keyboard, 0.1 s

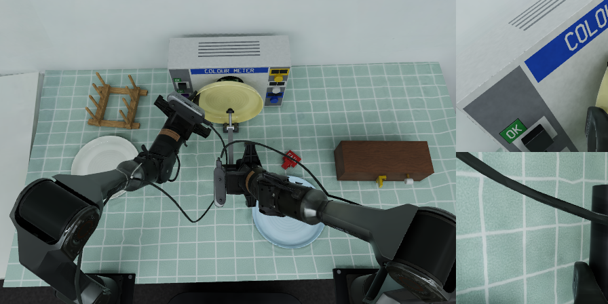R 14 767 274, -25 81 53, -1 -55 83, 18. L -97 704 437, 32 23 92, 79 46 -40, 2. Camera 858, -2 92 38, 100 2 0

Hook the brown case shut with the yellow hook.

R> x18 L> a1 x2
